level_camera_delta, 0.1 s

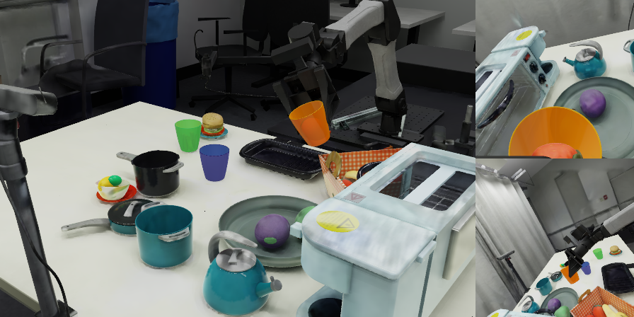R 166 406 1083, -14 37 -92, -87 40 29, 68. Camera 614, 0 41 91, 100 0 0

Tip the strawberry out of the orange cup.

R585494512516499449484
